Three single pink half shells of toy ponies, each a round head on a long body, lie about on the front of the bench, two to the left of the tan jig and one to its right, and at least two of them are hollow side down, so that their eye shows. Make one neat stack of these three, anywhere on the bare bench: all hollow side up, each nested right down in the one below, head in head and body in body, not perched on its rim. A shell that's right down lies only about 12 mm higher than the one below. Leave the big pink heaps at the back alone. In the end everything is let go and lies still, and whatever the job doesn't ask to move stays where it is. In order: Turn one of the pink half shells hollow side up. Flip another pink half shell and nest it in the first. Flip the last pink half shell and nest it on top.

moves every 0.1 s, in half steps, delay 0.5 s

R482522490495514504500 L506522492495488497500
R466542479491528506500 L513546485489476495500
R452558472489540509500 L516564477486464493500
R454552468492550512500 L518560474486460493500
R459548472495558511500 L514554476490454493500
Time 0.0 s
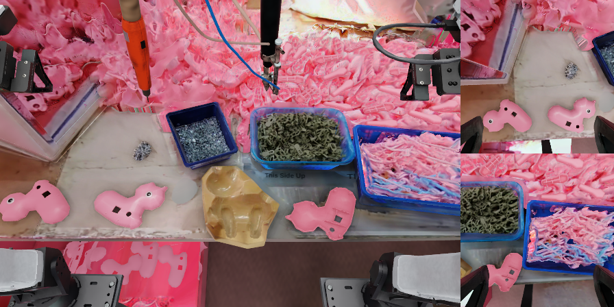C555 R588588343502590543600499496098 L411587348504588547600498495098

R460550473496562509500 L513554477490452493500
R459552475493562510500 L511558476488450492495
R460552473493564510500 L511558476488450492495
R462552474493566510500 L511558476487450494495
R460554473493564510500 L514558476487452494500
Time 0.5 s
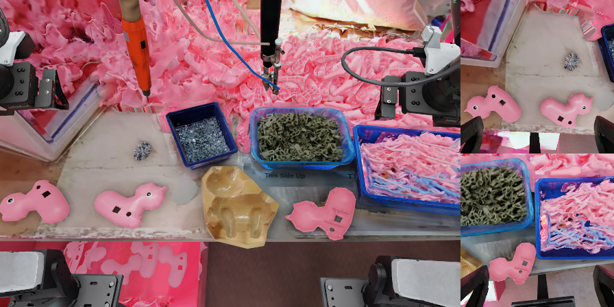C555 R579599338503594533598503483098 L414599344502593537599495509098

R459554472494564508500 L514558473487452494500
R458556473494564508500 L514560473487450494500
R456558472493564510500 L514562473487450494500
R458560473490564510500 L514562473487450494500
R455562474489562509500 L514564473486452495495
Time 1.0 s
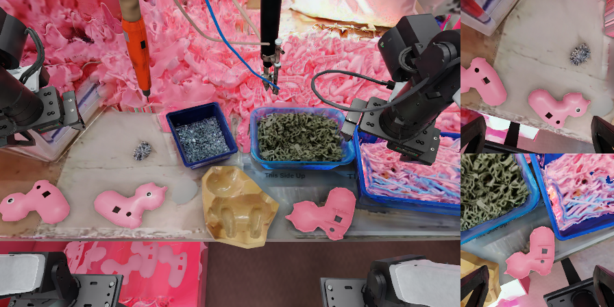C555 R568612331506597522588505453098 L418612340498597526593493535093

R452564472488562511500 L514564473485452494495
R465542481492546509500 L508544481488464497500
R468538480493544510495 L510542482488466497500
R469536481492540509495 L512540482488470497500
R466542475490536508500 L514546476486472495500
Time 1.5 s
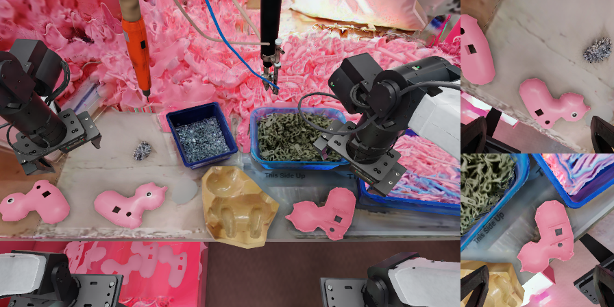C555 R559624325507599512568504427098 L422625335497599515580493559091

R476530481491528506500 L509534477486478495500
R480522484492524504500 L509528480488482497500
R484520484492522504500 L510524482491484496500
R485522480491520503500 L507528478488484497500
R489522480492518502500 L507526476488486497500
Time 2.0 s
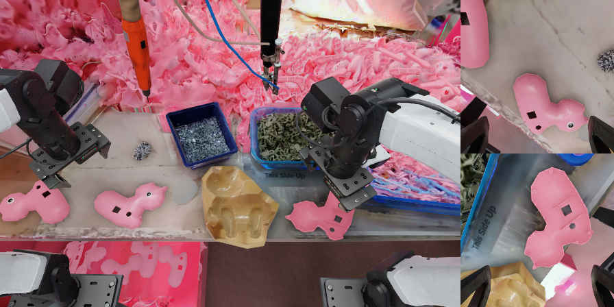C555 R551633321504600507547504412094 L424634333497599510566495575088

R490518483492516502500 L507522478488488497500
R490518483492514502500 L507520478488490497500
R491518482492514502500 L507520478487490498500
R492518480491512499500 L507520476487490498500
R497512483491510499500 L506516477488492499500
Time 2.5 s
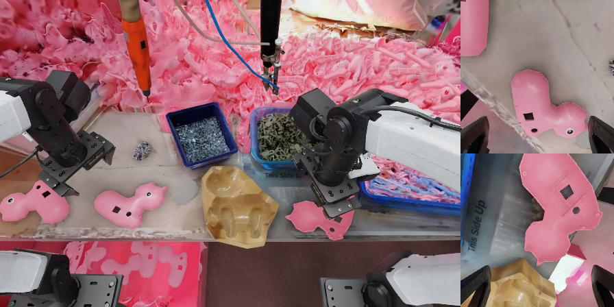C555 R547638320501600504536503407094 L426639331498600506558496582088

R500508486494506498500 L503512478491496499500
R503506488494504498500 L502508479491498499500
R505504486494504498500 L502508479490498500500
R505504486494502498500 L501506481490498500500
R506504487495502497500 L501506481490498500500
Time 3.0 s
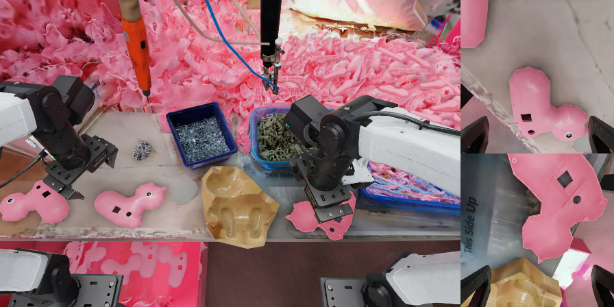C555 R544641318499600502529502404094 L427642330500600503552497585088

R506504487495502497500 L501504481492500502500
R505502489 L500504483493500500500
R504500491 L499502487
R505500493 L498500492
R503500495
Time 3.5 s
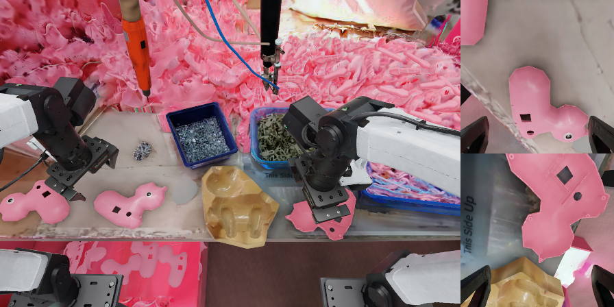C555 R544641318498600501527502404094 L427643330500600503551497586088

hold
hold
hold
hold
R499528497 L501528498
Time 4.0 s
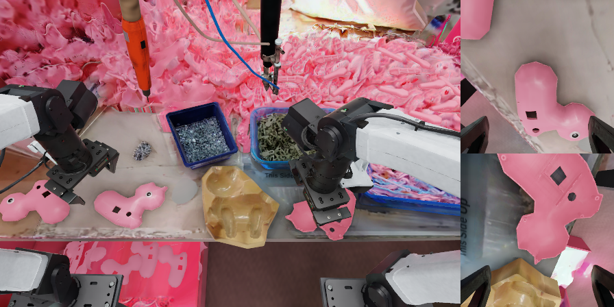C555 R544641317499600500526500403094 L427643328500600500551500586088

R499550494 L502552497
R497562498 L504564498
R489546509505502503500 L505548511
R485536519508502506500 L507538522510498500500
R486532520508502506500 L506532526510498500500
R489532517507502505500 L505534521507500500500
R490524515505500503500 L505526518506500499500
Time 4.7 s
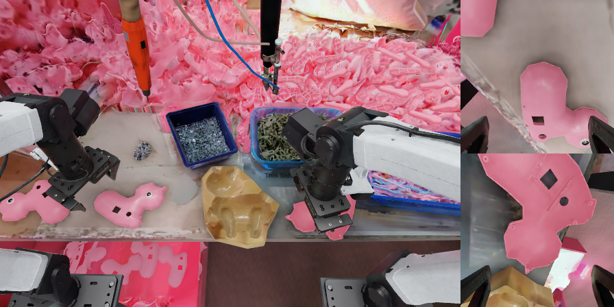C555 R546646314501600497526496404094 L427648325500600496551503586088

R490520515505500503500 L503520517507500500500
R490518515505500503500 L503518517507500500500
R492520512 L503520514
R493516510 L502516511
R493514510 L502514511
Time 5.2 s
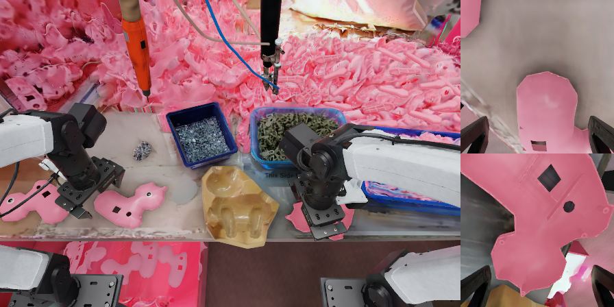C555 R546654314501600497526497403094 L427656325500600497551503586088

R492514512 L502514511
R493512510 L502514511
R493510510 L502512508
R494506508 L502506511
R494504508 L502504508
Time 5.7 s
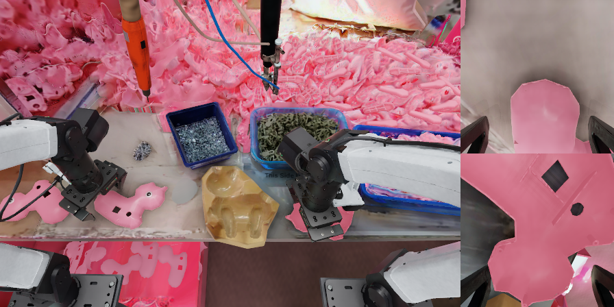C555 R545657314501600497526497403094 L427659326500600498550502586088

R495504507503500502495 L502504508503500499495
R495504507503500502495 L503504507502500501495
R497504505502500501490 L501504506502500501490
R497502505502500501490 L501502503502500501490
R498500503502500501490 L498500503502500501490
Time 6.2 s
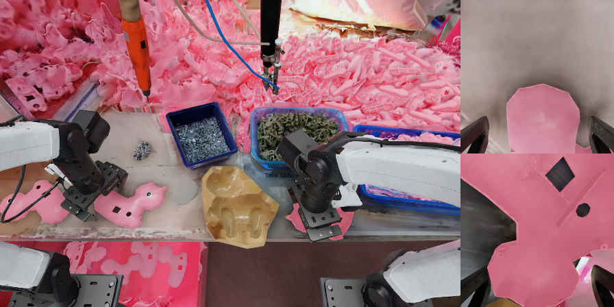C555 R545659315500600498526498403094 L427661326500600499550501586088

R498498503502500501490 L499500502500500500490
R499498502500500500490 L497500501500500500490
R500498500500500500490 L497500501500500500490
R500498500500500500490 L498500499500500500490
R500498500500500500490 L500500500500502500490
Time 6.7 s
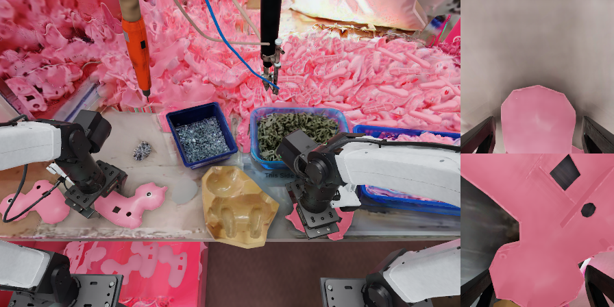C555 R545659315500600499526499403081 L428661327500600500550500586074

R500498500500500500495 L500500500500502500495
R500498500500500500495 L500500500500500500495
R500498500500500500495 L500500500500500500495
R500498500500500500505 L500500500500500500505
hold
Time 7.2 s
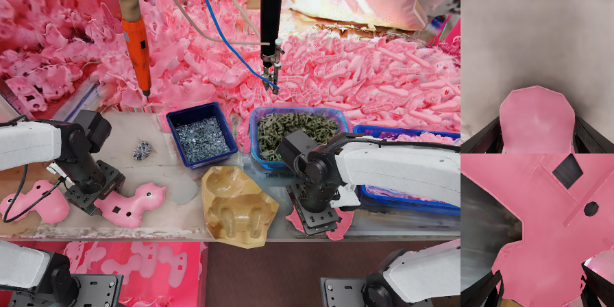C555 R545659315499600499526499403071 L428662327500600500550500586061

hold
R497462501500492500500
R494426501500484500500
R488422504502468501500
R486438503502456501500
R493464493497446498500
R495474494495442497500
R490472500497440498500
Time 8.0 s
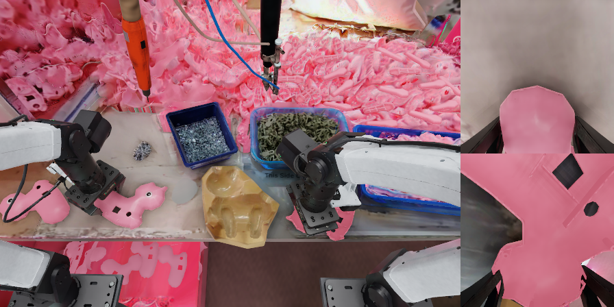C555 R544658315500600499526499404071 L428662327500600500550500586061

R488474504498440499500
R488478504498438499500
R493482503498438499500
R495484504498438499500
R497486505498438499500
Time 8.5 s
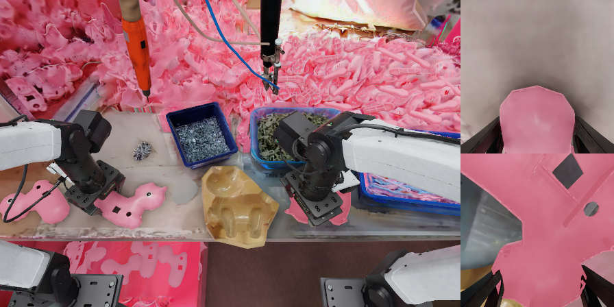C555 R542647317499600500550500413071 L428662327500600500550500586061

R498488506500438500500
R500490507500438500500
R503490507500438500500
R503490509502438501500
R507492512502438501500
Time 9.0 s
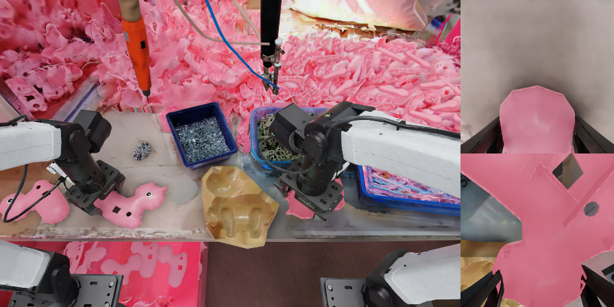C555 R540644317500600499576499435071 L428662327500600500550500586061

R509492511503438502500
R513494513503438502500
R514494512502438504500
R518496510503438502500
R519498508505438503500
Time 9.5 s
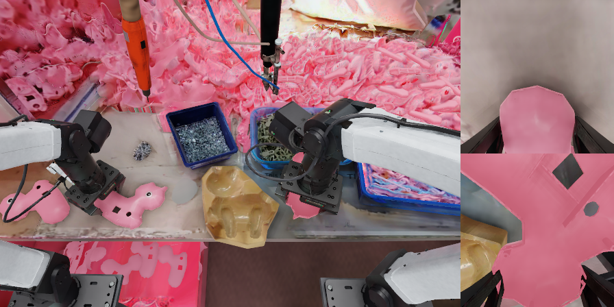C555 R540643317501600497594498466071 L428662327500600500550500586061

R523502506505438503500
R528506505503438502500
R530510506503438502500
R529512508503436502500
R530516509505436503500
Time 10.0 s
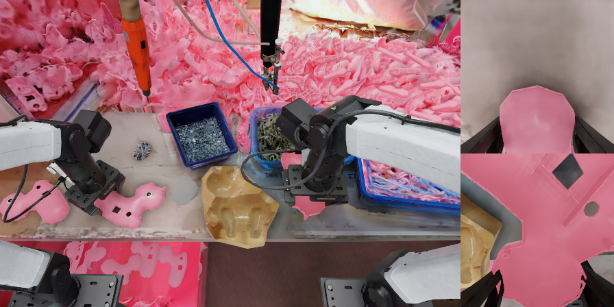C555 R543642318502600497600498501071 L428662327500600500550500586061

R532516510507436505500
R536518510507436505500
R537520513507436505500
R537522513507434505500
R538524512507434505500
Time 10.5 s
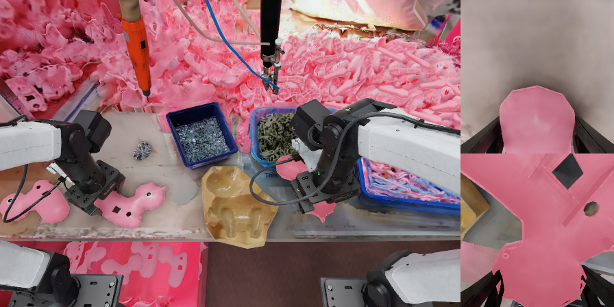C555 R548644318502600496594499534071 L428662327500600500550500586061

R531530511507442505500
R523532513509452504500
R514532515509462504500
R509526516509470504500
R505522518508480503500
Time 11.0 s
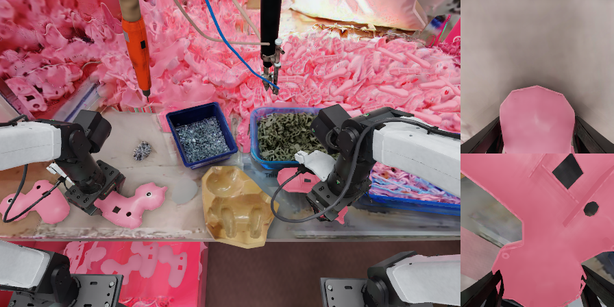C555 R556648318502600495577501564071 L428662327500600500550500586061

R501522516508488503500
R500522510506492502500
R502524508
R502524508
R502520508
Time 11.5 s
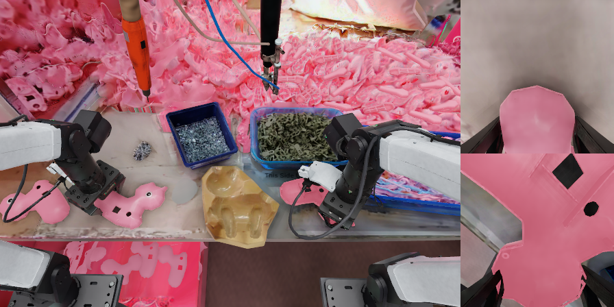C555 R560654317502600496560501580071 L428662327500600500550500586061

R500518507
R500512507
R501510506
R501508506
R502508504
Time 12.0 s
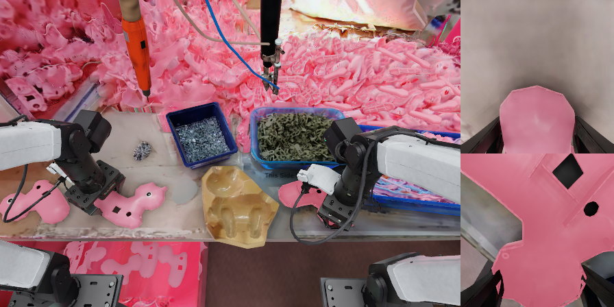C555 R560657318502600498557500582071 L428662327500600500550500586061

R502508504
R502508504
R502506501
R501504503
hold
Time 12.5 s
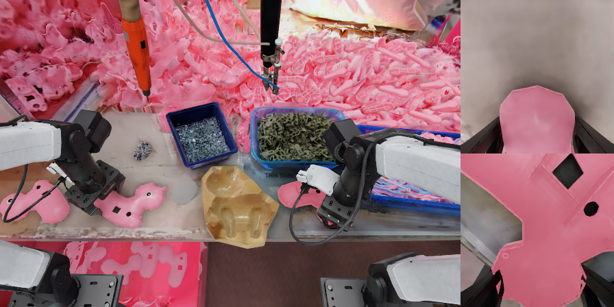C555 R560658319502600499557500582071 L428662327500600500550500586061

hold
hold
hold
hold
R499500497497502501515
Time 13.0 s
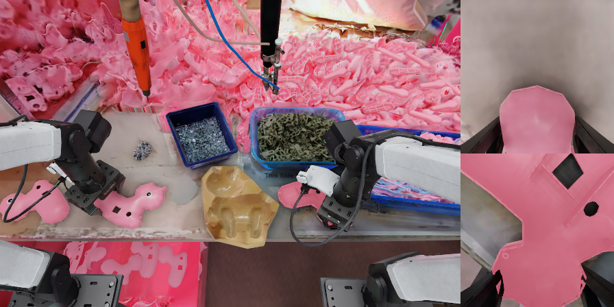C555 R561659319502600499557499582071 L428662327500600500550500586061

R499500497497502501515
R499500497500502500511
hold
hold
hold
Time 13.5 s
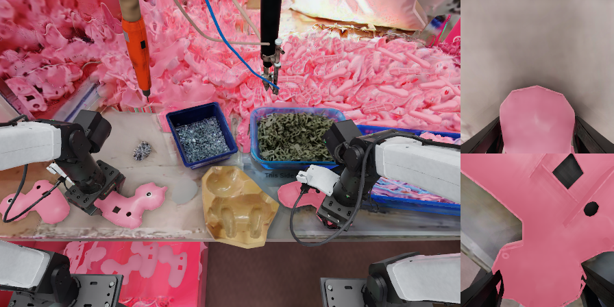C555 R561659319502600500556499583073 L428662327500600500550500586061

R500458500 L501452498500502500500
R500420500 L503406499503504499500
R487402513504504508500 L521388502513512492500
R475406522507508515500 L535392505524522483500
R463444518506514523500 L548426489523530477500
R453472519507518529500 L556448485522534474500
R445484530512522535500 L561454493526536472500
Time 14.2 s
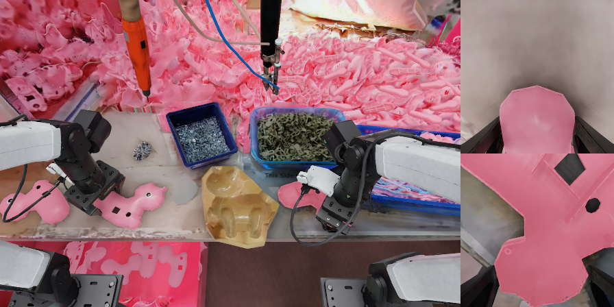C555 R561657319502600499557500582085 L428660327500600499551501586061

R437484542517524538500 L563458497529536471500
R435484550522524542500 L564458502532536471500
R432486550521524544500 L568456507534538468500
R432482550521522544500 L569452509537538467500
R428476552522520546500 L570450511537538467500
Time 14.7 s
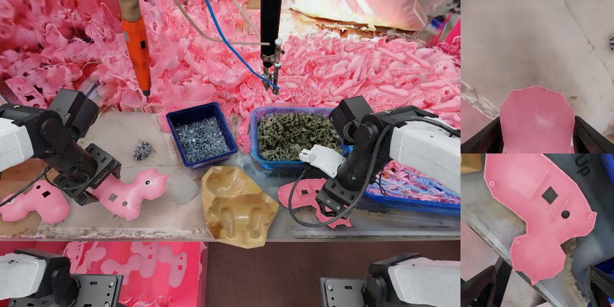C555 R556645322493600504562502579085 L434643328510598514561483577061

R426468551522518549500 L573446511540538467500
R425462550522516549500 L573444514541538465500
R424456547521514551500 L574442512541540465500
R423452545520512552500 L573440514542540463500
R426446541519510554500 L576436513544540464500
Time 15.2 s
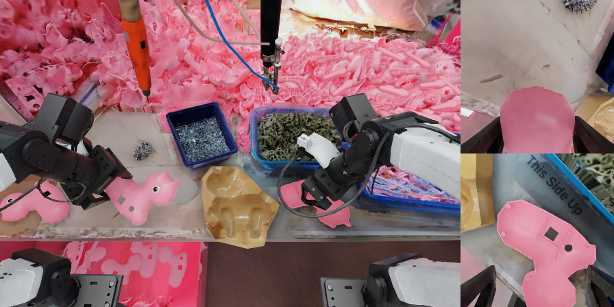C555 R547645329474595515572509569085 L443637326528592526571461559061

R427440540519508554500 L576434513545540463500
R427434535517504553500 L577428511546542464500
R428430531516502555500 L576426513548542462500
R430426525515500556500 L575424510548542462500
R432422519515498556500 L576422509549542461500
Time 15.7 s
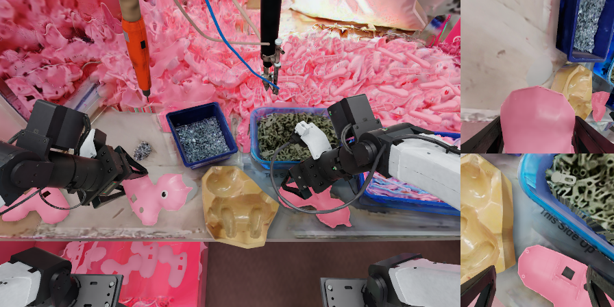C555 R537642335453585526576523561085 L454632326549580534573441535061

R433414513515494556500 L576416506552542460500
R435410506515490556500 L576412506552544460500
R439406497515486556500 L574410505553544458500
R442406489513484555500 L573410504553544458500
R448404481512480554500 L572414501552544460500
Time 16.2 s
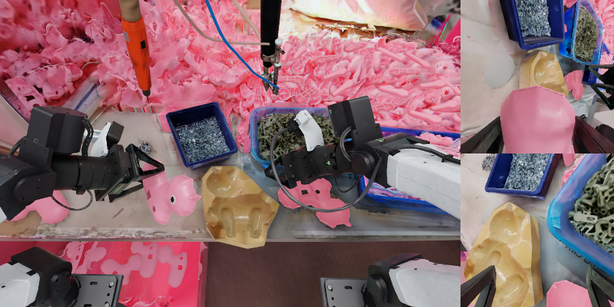C555 R527635338434568532570542558085 L465626326568564536566425508061

R449400475513478552500 L572410498554544460500
R455400467512474550500 L570406497555544458500
R459402457512472550500 L568404493555544458500
R468408454511470544500 L562406491554542460500
R473416455512472540500 L554410488550538462500
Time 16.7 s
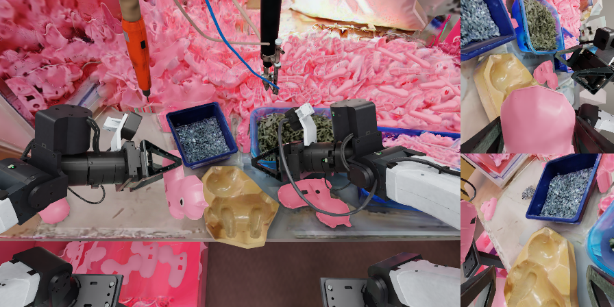C555 R518626337416546530554560560085 L476619327585544530551416479061

R479422459513474533500 L543414486548532465500
R484436467514480526500 L531424487541526472500
R484434463514478526500 L535422485543528469500
R484430453513474531500 L543420486545534466500
R487438459514478526500 L538426487540530469500
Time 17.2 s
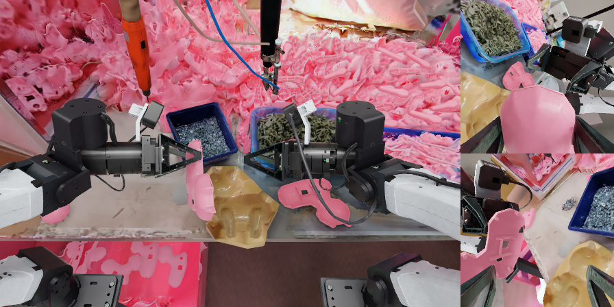C555 R511615331404523519530572563085 L487612328596524517529415455061

R492450473514484519500 L523428487534522475500
R495462487514492512500 L509424487532514478500
R496472492513494509500 L508430488527512482500
R496478495512496508500 L507440490523510484500
R496480495513496506500 L507442490522508486500
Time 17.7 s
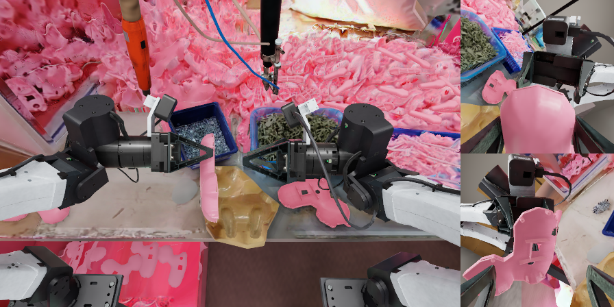C555 R508608325401509507511576565085 L494608328599511506513420441061

R498484496509498504500 L504452491518506488500
R498490499508498503500 L502468494513504492500
R500494500 L498482496506502495500
R500496500 L500492500
hold
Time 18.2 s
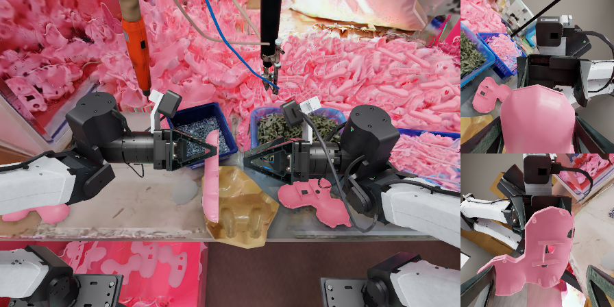C555 R508604322400503503504574567085 L496604327600505502505424435061

hold
hold
hold
R480500501
R463500501498498499500
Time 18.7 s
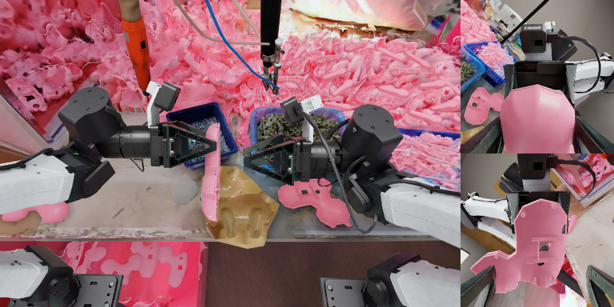C555 R508602322400501502502572570085 L497599326600500499499429430061

R454496503
R467488513
R473480518505508503500
R476482517505508503500
R477482516505506503500
R480482515505506503500
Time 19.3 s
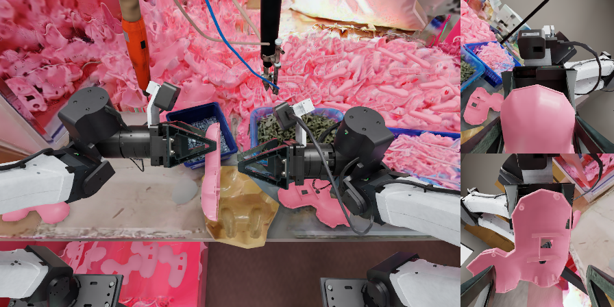C555 R504604320400502497500573568085 L497599326600500499499429430061

R482480516505506503500
R480480515505506503500
R483482515505506503500
R485482514505506503500
R488482514505506503500
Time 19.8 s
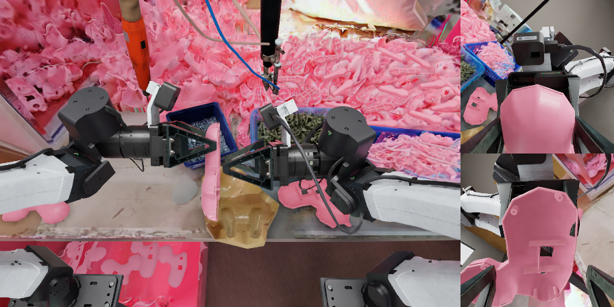C555 R499605320400503497500574567085 L497599326600500499499429430061

R491482513505506503500
R494482513505506503500
R495482511505506503500
R495482511505504503500
R495482511505504503495
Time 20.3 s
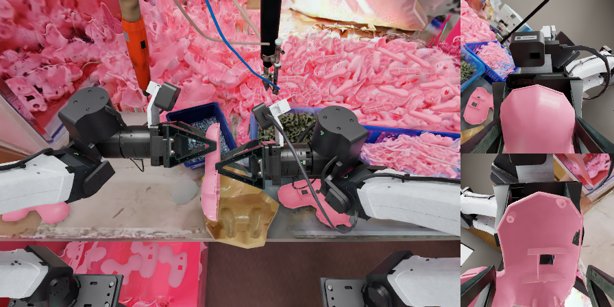C555 R496604320400503497500574567085 L497599326600500499499428430061

R498486511505504503495
R498492506502502501490
R501498503500502500490
R499500502500500500490
R500502500500500500490
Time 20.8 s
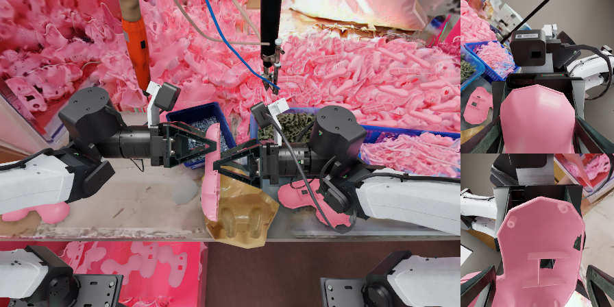C555 R495604321400503498501573568084 L497599326600500499499428430061

R500502500500500500490
R499498497500498500490
R501498496500498500490
R501498496500498500495
R501498496500498500495
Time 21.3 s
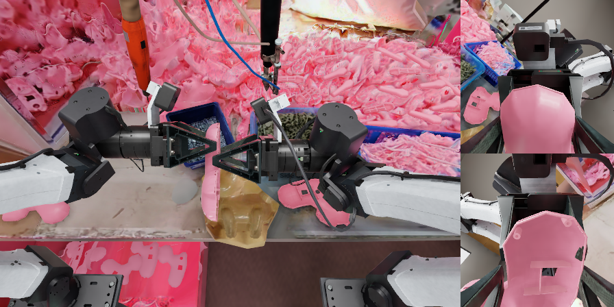C555 R495602322400502500501572569069 L497599326600500499499428430061

R499498497500498500495
R499498497500498500505
hold
hold
hold
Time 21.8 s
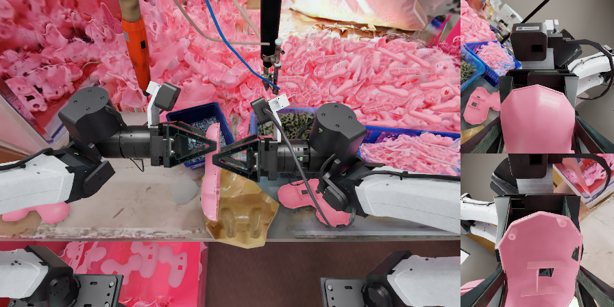C555 R495602322400502501502572569064 L497599326600500499499428430061

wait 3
L500500500502500501521
L500500500502500501521
L500500500502500501513
hold
R502502504
R502502504
R521506505501502498500 L470498499
R543508505503500495500 L438500499499498502500
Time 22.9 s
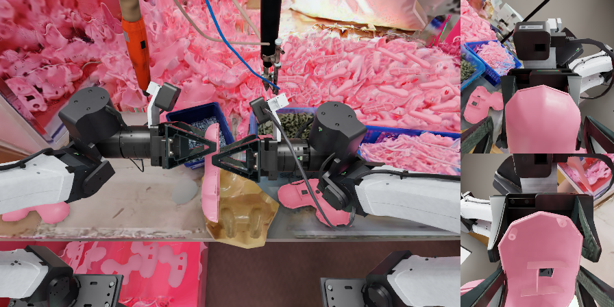C555 R495602322400502499501572569064 L497599326600501499500428431080

R558512503504498491500 L415504497
R547516498501496491500 L437518486492502504500
R532530493502490487500 L453538480482502512500
R523538494502486479500 L459550479476498517500
R524536500506486477500 L451554483471492521500
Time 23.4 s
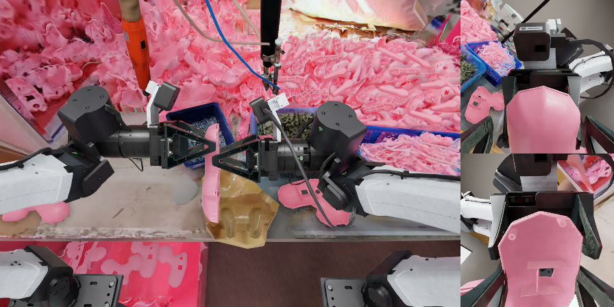C555 R497601322400502499501572570064 L493597327600500501501430429080

R525526503509486480500 L450558488470488523500
R524530497507484478500 L453562487464488524500
R524534493505484479500 L453560487464486524500
R524538493503484478500 L449552489466484525500
R526544494500486478500 L447550488466482525500
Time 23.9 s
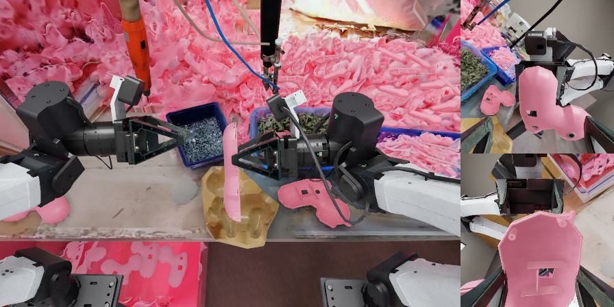C555 R503603323400508497504569573064 L482596327600503507507429430080

R527546492500484478500 L442554489464478528500
R528544490501484477500 L439560487461478529500
R531540490503482475500 L434564484460476531500
R535540488504482473500 L430564481459474532500
R543548491504482469500 L430566479457474531500
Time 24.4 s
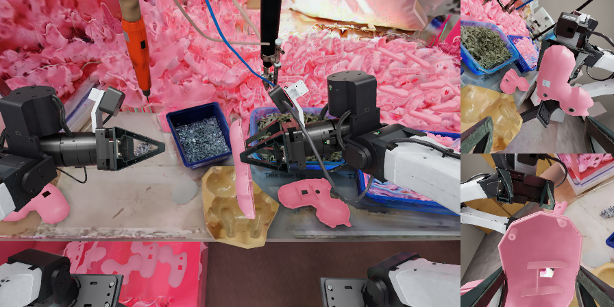C555 R507604326403521492507560580064 L472603327597518517525422442080

R548554489508480464500 L430564479457474531500
R553556490508478460500 L430564479457474531500
R556556490510476456500 L429562476457474531500
R558554489510474454500 L429560476457474531500
R560556490510474454500 L428558478455474530500
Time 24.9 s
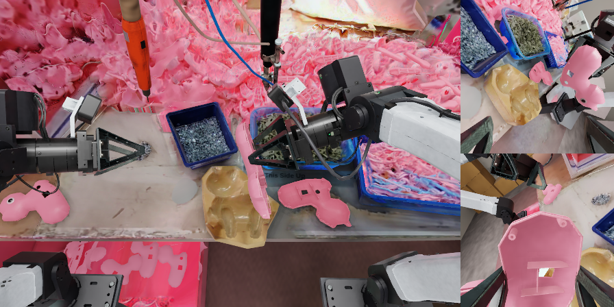C555 R511608328407535487508552585064 L459610328587539530548420463080

R563556492508474452500 L428556478455472530500
R564556491508474452500 L428554478456472528500
R565554494508476450500 L428554478458472529500
R565552494509476451500 L427554479458470529500
R566552496508476450500 L427552479458470529500
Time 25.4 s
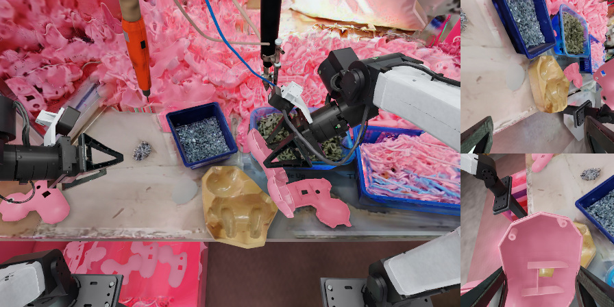C555 R518615331420558483507537593064 L444619327570561536568428490080

R566552496507476451500 L424550480458466529500
R566552496507476451500 L424550480458464529500
R564550495508476450500 L424550480458464529500
R564548495508476450500 L423550481459462528500
R564548498509476451500 L420548482461462529500
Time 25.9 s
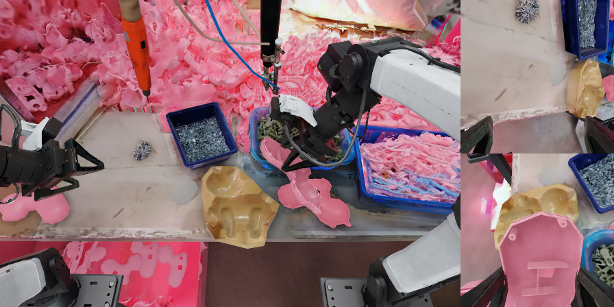C555 R528622333442580484501520598064 L430627326549581532581444517080

R562548498510478454500 L424544484464464528500
R557546498508482457500 L432538485468466526500
R550544491504484462500 L442534485471470521500
R541534487499490473500 L461524486478478514500
R536528486497490476500 L469522486480480511500
